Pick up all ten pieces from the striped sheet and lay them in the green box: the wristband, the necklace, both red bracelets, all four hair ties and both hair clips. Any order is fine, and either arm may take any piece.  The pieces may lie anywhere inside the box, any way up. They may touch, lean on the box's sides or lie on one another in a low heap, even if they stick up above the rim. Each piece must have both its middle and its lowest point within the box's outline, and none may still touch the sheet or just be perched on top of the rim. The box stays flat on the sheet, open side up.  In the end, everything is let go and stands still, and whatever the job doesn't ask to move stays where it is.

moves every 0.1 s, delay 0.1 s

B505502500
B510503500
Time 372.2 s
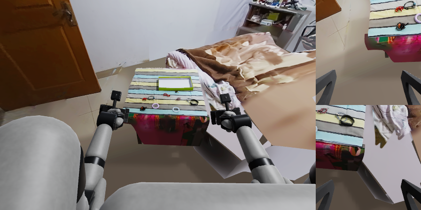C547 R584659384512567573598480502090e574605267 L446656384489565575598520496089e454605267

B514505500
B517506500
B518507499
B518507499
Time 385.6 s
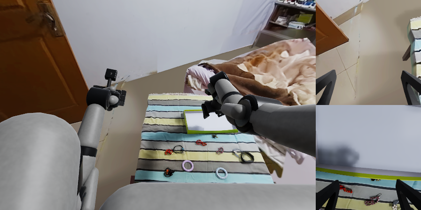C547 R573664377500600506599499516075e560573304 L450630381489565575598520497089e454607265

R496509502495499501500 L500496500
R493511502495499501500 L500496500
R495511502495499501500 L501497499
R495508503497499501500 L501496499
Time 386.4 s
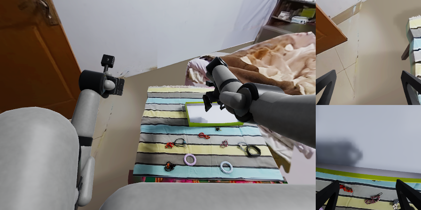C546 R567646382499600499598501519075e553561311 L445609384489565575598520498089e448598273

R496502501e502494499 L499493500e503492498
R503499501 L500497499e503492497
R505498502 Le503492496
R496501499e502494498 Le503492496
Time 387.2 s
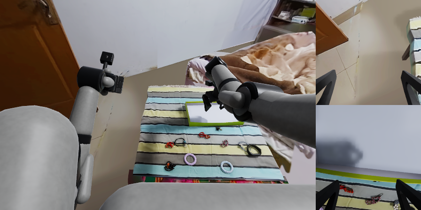C546 R570643382501600501599499517075e553559310 L446606386490565575598520496089e447596275

R495502498e502492499 Le504493496
R503500500 Le504493496
R505498503 Le504493496
R497501500e502494498 Le504492496
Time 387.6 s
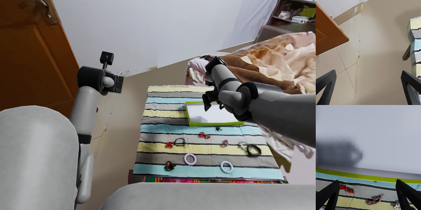C546 R569644381499600500599501517075e553559310 L447606386490565575598520496089e447596275

R495502498e502492499 Le504492496
R503501499 Le504492496
R505499502 Le504492496
R497501500e502494498 Le504492496
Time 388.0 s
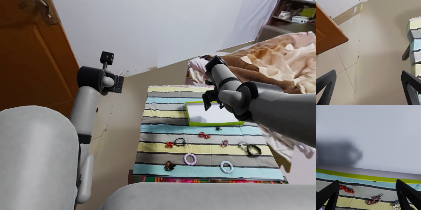C546 R570643382501600501599499517075e553559310 L447606386490565575598520496089e447596275

R495504497e503493498 Le504492496
R503500500 Le504492496
R506498502 Le504492495
R497500500e502493498 Le504492495
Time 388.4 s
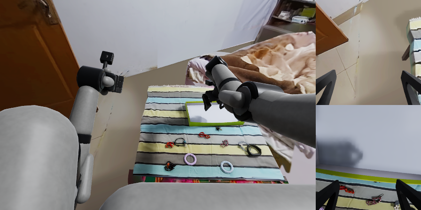C546 R570643382501600501599499517075e553559310 L447606386490565576598520496089e447596275

R495503497e502492499 Le504492496
R503499500 Le504492496
R505497503 Le504492496
R497500500e502493498 Le504492496
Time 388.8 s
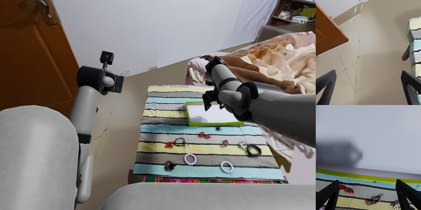C546 R570643382501600501599499517075e553559310 L447606386490565576598520496089e447596275

R495502497e502492499 Le504492496
R502499500 Le504492496
R505497502 Le504492496
R497500500e502494498 Le504492496
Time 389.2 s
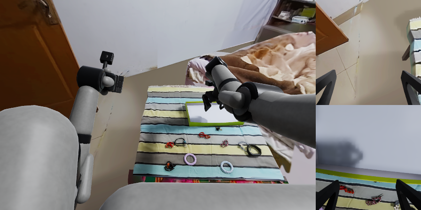C546 R570644382501600501599499517075e553559310 L447606386490565576598520496089e447596275

R496501499e502492499 Le504493496
R503499500 Le504493496
R504497503 Le504493496
R497501500e502494498 Le504493496
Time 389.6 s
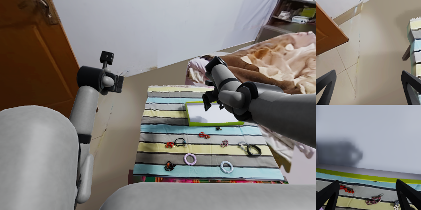C546 R570643382501600501599499517075e553559310 L446606386490565576598520496089e447596275

R496503497e502492499 Le504492496
R503500500 Le504492496
R505497503 Le504493496
R497501499e502494498 Le504493496
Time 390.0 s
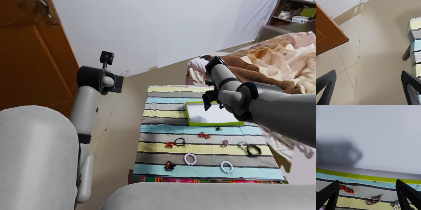C546 R570643382501600501598499517075e553559310 L446606386490565576598520496089e447596275

R496503497e503493499 Le504492496
R502499500 Le504492496
R505498502 Le504493496
R498500500e502494498 Le504492496
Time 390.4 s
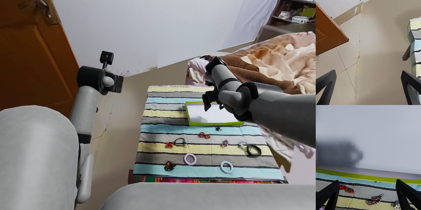C546 R570643382501600501599499517075e553559310 L446606386490565576598520496089e447596275

R495502498e502492499 Le504492496
R502500499 Le504492496
R505497502 Le504492496
R497499501e502494498 Le504492496
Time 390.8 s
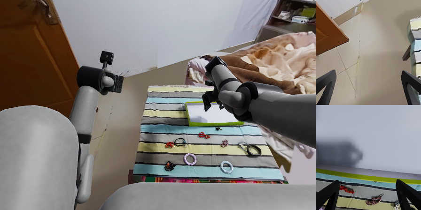C546 R569644381499600500599501517075e553559310 L446605386490565576598520496089e447596275

R496502499e502493499 Le503493496
R502501499 Le504493496
R508496505502500498500e502500500
R511492512504500499500e507498501
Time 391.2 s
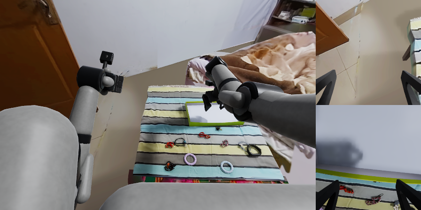C546 R569644382499600501599501517075e554559310 L446605386489565576598521496089e447596275

R526485521508498495500e514500500
R542475532513496492500e521504497
R545467538515493491500e526505495
R540463537515490490500e531504494 L500497501
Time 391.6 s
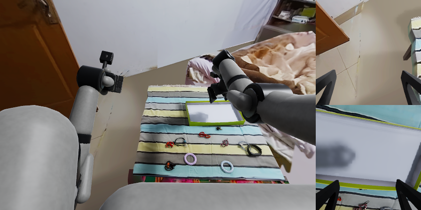C546 R580633394506598516597490522075e561559309 L446605386489565576598521496089e447596275

R530466534515486490500e534506491
R519470528514482490500e537506487
R505482515510479491500e538505484
R491499499505477493500e538503482
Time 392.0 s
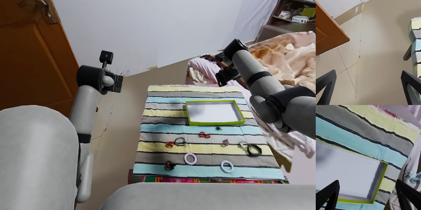C546 R584619406510592538586472544075e575560304 L446605386489565575598521496089e447596275

R479515483500475495500e537501480
R473530466495475497500e536500478
R472542448490477500500e534498477
R474549434487480502500e532496476
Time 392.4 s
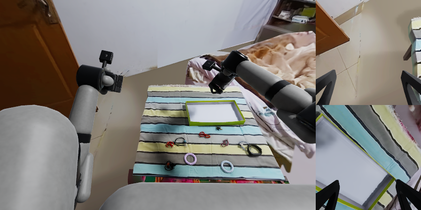C546 R569629393498594535562474574075e589560296 L446605386489565575598521496089e447596275

R479548426486483503500e529495476
R484543425486487504500e525494478
R490534432487491504500e520494481
R495524447490494504500e514495486
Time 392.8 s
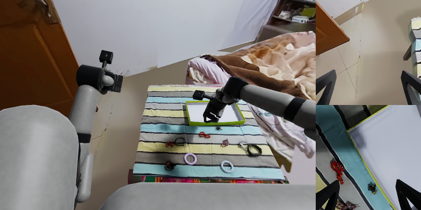C546 R558647362486598513546495589075e598559288 L446605386489565575598521496089e447596275

R498513469494497502500e508496491
R502505489e503498496
hold
hold
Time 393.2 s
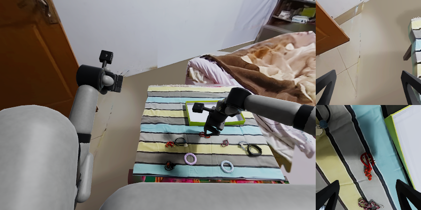C546 R557650355484598507543501590075e601557286 L446605386489565575598521496089e447596275

hold
hold
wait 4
R500504500500500500495
R500507500500500500495
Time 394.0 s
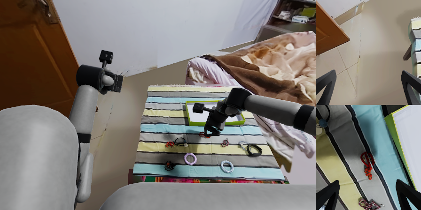C546 R558650354484598507543501590073e601558285 L446605386489565575598521496089e447596275

R499508501500500500492
R499510501500500500492
R496509502501499501492
R496509502501499501492
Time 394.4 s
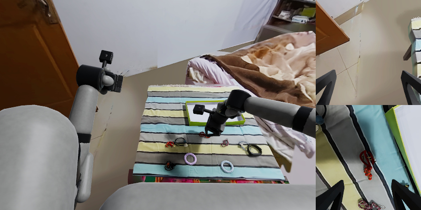C546 R558653354484598507543501590059e600559286 L446605386489565575598521496089e447596275

R498509502500500500492
R499509503500500500492
R497508503500500501494
R497509502
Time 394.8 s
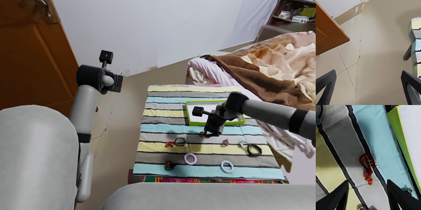C546 R558656354484599506544501590048e599561286 L446605386489565575598521496089e447596275

R497509501
R497508502
R497506503
R497506504
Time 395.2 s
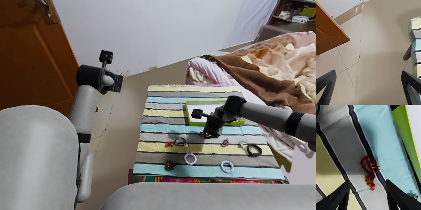C546 R558660354484599506543502590048e598563286 L446605386489565575598521496089e447596275

R497506504
R497507503
R497507503
R497507504
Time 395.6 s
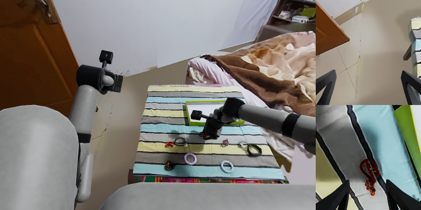C546 R557662354484599505543502590048e597564286 L446605386489565575598521496089e447596275

R497507504
R497507504
R497505503
R497502503
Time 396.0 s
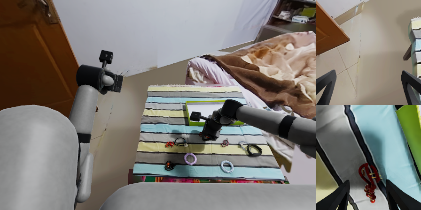C546 R557664354484599505543502590048e596565287 L446605386489565575598521496089e447596275

R498502504
R498502504
R498502503
R498502503
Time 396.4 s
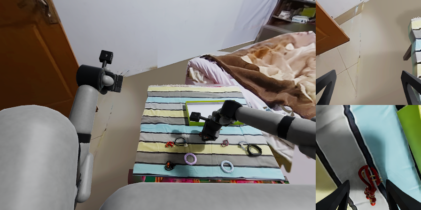C546 R557665354484599506543502590047e596566287 L446605386489565575598521496089e447596275

R499502504
R500500500
hold
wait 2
R501501501499500500495
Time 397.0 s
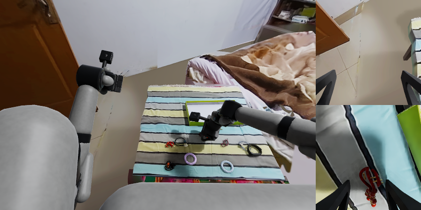C546 R556665354484598506543502590047e596566287 L446605386489565575598521496089e447596275

R500501501499500500495
R499501501499500500492
R500501500500500500492
R500501500500500500492
